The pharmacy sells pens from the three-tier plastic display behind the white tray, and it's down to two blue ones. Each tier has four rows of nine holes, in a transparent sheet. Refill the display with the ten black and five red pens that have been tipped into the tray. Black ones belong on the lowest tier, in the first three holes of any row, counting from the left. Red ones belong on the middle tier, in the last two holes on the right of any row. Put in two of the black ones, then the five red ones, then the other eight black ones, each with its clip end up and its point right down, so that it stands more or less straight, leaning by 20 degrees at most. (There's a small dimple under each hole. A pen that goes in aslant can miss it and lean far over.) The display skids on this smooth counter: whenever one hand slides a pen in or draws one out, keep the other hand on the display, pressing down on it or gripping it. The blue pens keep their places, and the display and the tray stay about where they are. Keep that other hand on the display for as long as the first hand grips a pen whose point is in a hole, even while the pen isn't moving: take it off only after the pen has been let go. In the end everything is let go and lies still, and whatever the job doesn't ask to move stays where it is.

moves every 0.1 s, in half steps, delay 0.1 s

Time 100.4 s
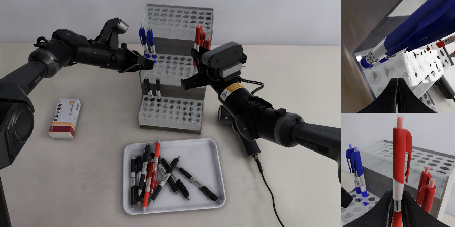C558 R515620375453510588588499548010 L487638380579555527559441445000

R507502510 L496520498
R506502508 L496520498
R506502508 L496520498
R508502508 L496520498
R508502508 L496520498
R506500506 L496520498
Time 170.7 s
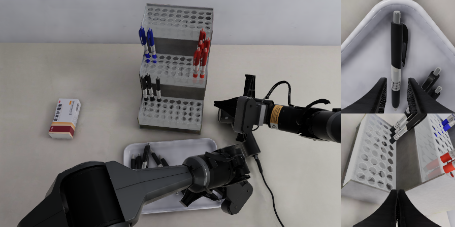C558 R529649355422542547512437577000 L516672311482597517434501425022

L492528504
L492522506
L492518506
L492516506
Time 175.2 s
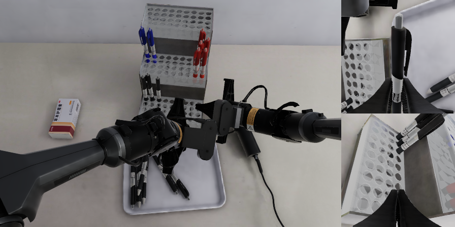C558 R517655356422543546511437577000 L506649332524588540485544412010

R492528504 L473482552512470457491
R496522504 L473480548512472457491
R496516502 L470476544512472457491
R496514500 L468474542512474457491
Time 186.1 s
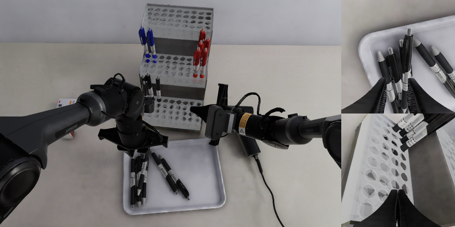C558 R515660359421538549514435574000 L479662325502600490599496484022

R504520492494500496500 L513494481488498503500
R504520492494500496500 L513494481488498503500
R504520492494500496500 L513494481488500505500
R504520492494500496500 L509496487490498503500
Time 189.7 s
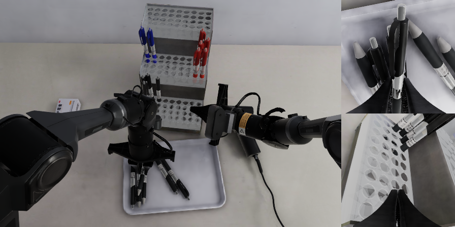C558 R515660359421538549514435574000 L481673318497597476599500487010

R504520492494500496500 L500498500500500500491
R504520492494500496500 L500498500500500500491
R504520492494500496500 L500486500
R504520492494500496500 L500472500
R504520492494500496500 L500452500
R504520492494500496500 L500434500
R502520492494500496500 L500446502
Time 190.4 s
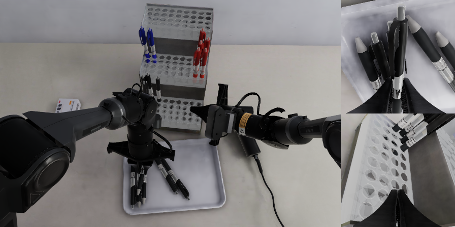C558 R515660359421538548514435574000 L481669318497597476599500486010

R504520492494500496500 L498466502
R504520492494500496500 L498482502
R504520492494500496500 L498486502
R504520492494500496500 L498490502
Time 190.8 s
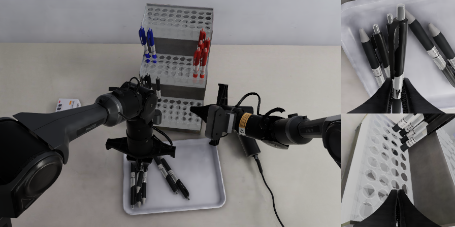C558 R515660359421538549514435574000 L481666318497597475599499486010

R502520492494500496500 L500494502
R504520492494500496500
R504520492494500496500
R504520492494500496500
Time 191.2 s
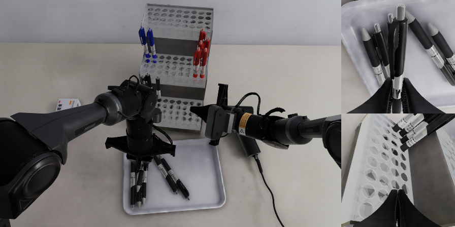C558 R515660359421538549514435574000 L481665318497597476599500487010

R504520492494500496500
R504520492494500496500
R504520492494500496500
R504520492494500496500
R504520492494500496500 L490482509516500495491
R504520492494500496500 L481462519530502490491
R502520492494500496500 L473452526541502486491
R504520492494500496500 L472452530547502483491
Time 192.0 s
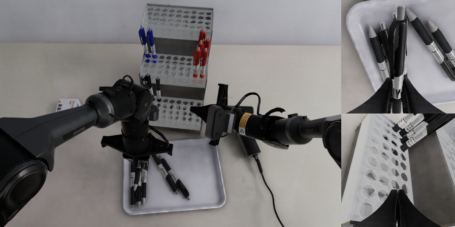C558 R515660359421538548514435574000 L479659319500599487599498485010

R504520492494500496500 L468452528547504483491
R502520492494500496500 L467452526547504483491
R504520492494500496500 L467450522547506483491
R504520492494500496500 L469450520549506483491
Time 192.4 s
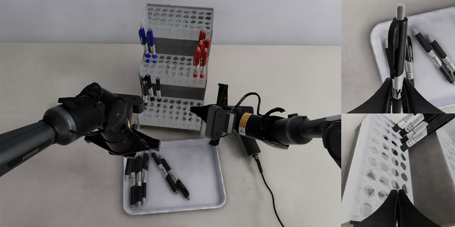C558 R515660359421538548514435574000 L474650322510599513598492483010

R504520492494500496500 L471456526549506485491
R502520492494500496500 L474460532549506487491
R504520492494500496500 L481470549549508489491
R504520492494500496500 L486476563550510491491
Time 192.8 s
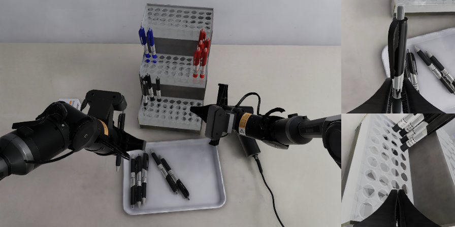C558 R515660359421538549514435574000 L469643326518591538597490478010

R504520492494500496500 L490478569552512491491
R504520492494500496500 L494474566552512491491
R504520492494500496500 L497470560552514491491
R504520492494500496500 L501464554552516491491
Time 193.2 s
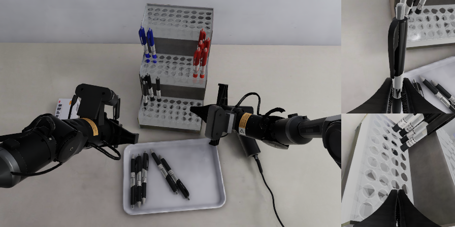C558 R515660359421538549514435574000 L467640335524579556595492471010

R504520492494500496500 L503460546550518491491
R504520492494500496500 L506456540550518491491
R504520492494500496500 L510452530550520491491
R504520492494500496500 L511450521549522489491
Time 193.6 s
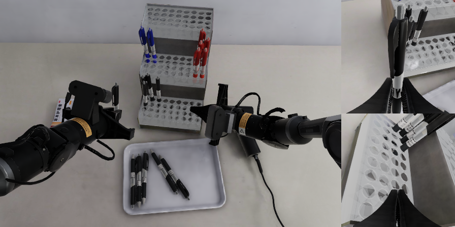C558 R515660359421538548514435574000 L468635342533561572592496461010

R504520492494500496500 L523460523545524487491
R502520492494500496500 L534472528541526488491
R504520492494500496500 L548500541531526486491
R504520492494500496500 L555526549523528489491
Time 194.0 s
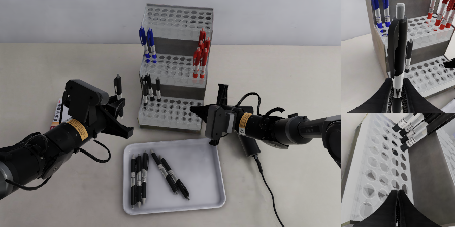C558 R515660359421538548514435574000 L473629347548539579585501448010

R504520492494500496500 L544528542518522491491
R504520492494500496500 L546528541515522489491
R504520492494500496500 L546530539515522487491
R504520492494500496500 L540528534513518489491
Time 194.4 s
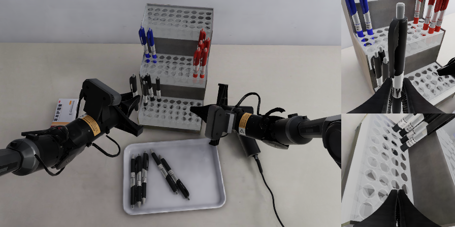C558 R515660359421538549514435574000 L480636353559532574578501437010

R502520492494500496500 L536522532512512491491
R504520492494500496500 L532514532510508493491
R504520492494500496500 L530510530508506494491
R504520492494500496500 L523508525506504496491
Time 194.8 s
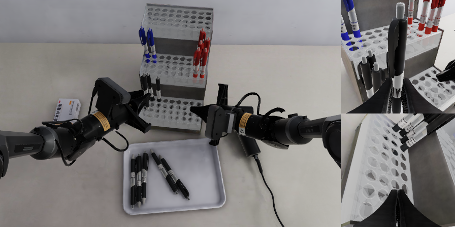C558 R515660359421538549514435574000 L485641359564528572575501434010

R504520492494500496500 L519506515504504496491
R504520492494500496500 L517502513
R502520492494500496500 L517502513
R502520492494500496500 L519502513
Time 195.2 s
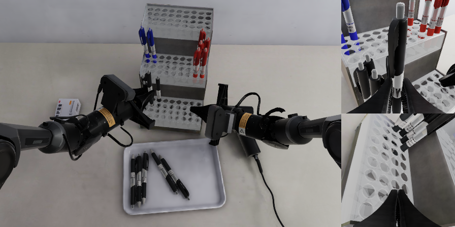C558 R515660359421538548514435574000 L487641361564527571574501433010

R504520492494500496500 L517504513
R504520492494500496500 L515506513
R504520492494500496500 L513506513
R502520492494500496500 L509506510
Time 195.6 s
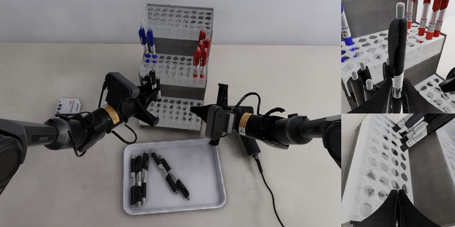C558 R515660359421538548514435574000 L490641363566526571573501432010

R502520492494500496500 L504506506
R504520492494500496500 L502506504
R504520492494500496500 L500506502
R504520492494500496500
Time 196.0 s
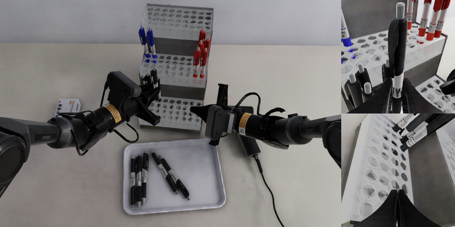C558 R515660359421538549514435574000 L490642364565526571573501432010

R504520492494500496500
R502520492494500496500
R504520492494500496500
R504520492494500496500 L502496500
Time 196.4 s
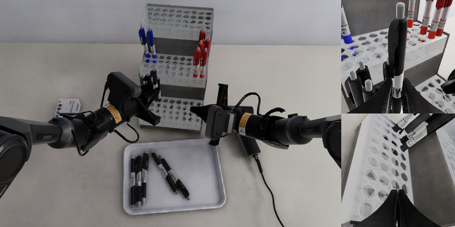C558 R515660359421538549514435574000 L490642364565526571574500433010

R502520492494500496500
R504520492494500496500
R504520492494500496500
R504520492494500496500
R504520492494500496500 L500508500
R504520492494500496500 L500514500502500502491
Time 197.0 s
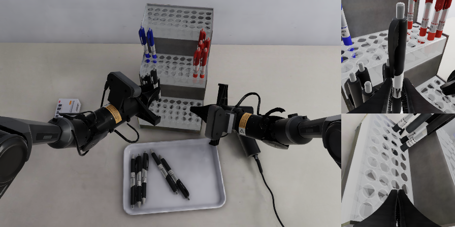C558 R515660359421538548514435574000 L490642364565526571574500432010

R502520492494500496500 L500522500
R504520492494500496500 L500524500
R504520492494500496500 L498530498
R502520492494500496500 L498534498
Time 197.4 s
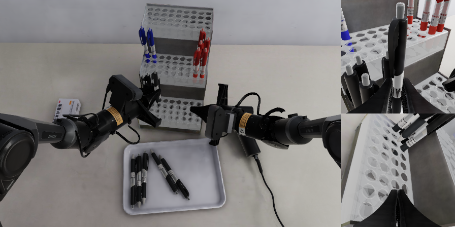C558 R515660359421538548514435574000 L490645364565525571573502432010

R504520492494500496500 L498538496
R504520492494500496500 L498536496
R504520492494500496500 L498530496
R504520492494500496500 L498524496
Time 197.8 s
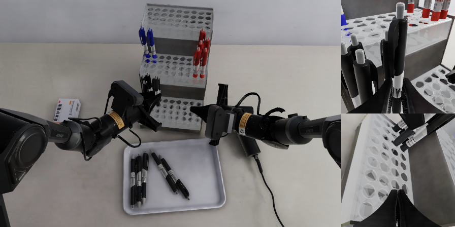C558 R515660359421538549514435574000 L490651364565525571573502432010

R504520492494500496500 L498522496
R504520492494500496500 L498522496
R504520492494500496500 L498516496
R504520492494500496500 L498516496
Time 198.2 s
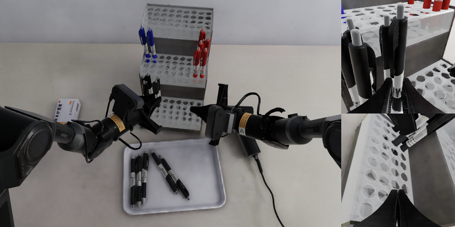C558 R515660359421538549514435574000 L490654364565525571573502432010

R504520492494500496500 L498518498
R504520492494500496500 L500514498
R504520492494500496500 L500510498
R502520492494500496500
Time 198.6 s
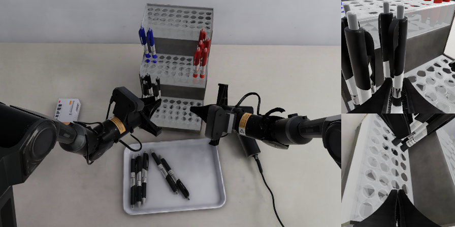C558 R515660359421538548514435574000 L490656364565526571573502432010

R504520492494500496500
R504520492494500496500
R502520492494500496500
R504520492494500496500
R504520492494500496500
R504520492494500496500
R502520492494500496500
R504520492494500496500
R504520492494500496500
R504520492494500496500
R504520492494500496500
R504520492494500496500 L498500498498500502514
R502520492494500496500 L498500498498500502508
R504520492494500496500 L498500498500500502505
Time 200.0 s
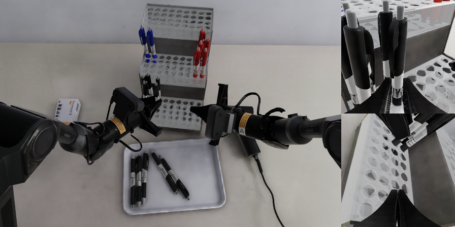C558 R515660359421538549514435574000 L490656364565525571574502432015

R504520492494500496500
R504520492494500496500
R504520492494500496500
R504520492494500496500 L489496489
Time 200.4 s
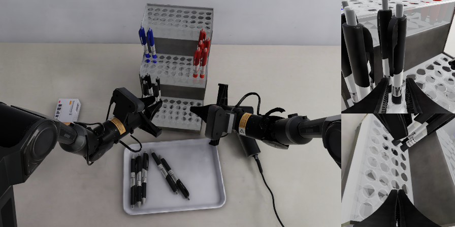C558 R515660359421538548514435574000 L490657364565526571573502432018

R504520492494500496500 L479494479500500498500
R502520492494500496500 L468492468502500500500
R502520492494500496500 L464486462504502500500
R504520492494500496500 L476478463509506512500
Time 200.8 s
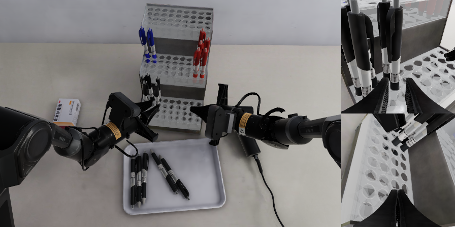C558 R515660359421538548514435574000 L487657359565528571574501432018

R504520492494500496500 L490474468511508519500
R502520492494500496500 L507472476516512531500
R504520492494500496500 L513478479516514539500
R504520492494500496500 L519480477514516543500
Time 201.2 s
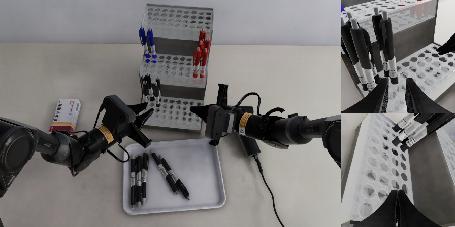C558 R515660359421538548514435574000 L485652354564531570569517429018

R504520492494500496500 L519480475515516545500
R504520492494500496500 L517480473515516545500
R502520492494500496500 L515482473515516545500
R502520492494500496500 L513490475512516543500
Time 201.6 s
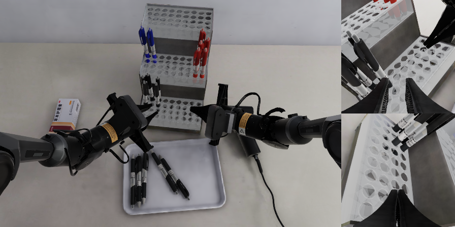C558 R515660359421538549514435574000 L488648350562541566554539425018

R504520492494500496500 L513500477508514544500
R504520492494500496500 L513508479506516544500
R504520492494500496500 L513512481504516544500
R504520492494500496500 L513512479504518544500
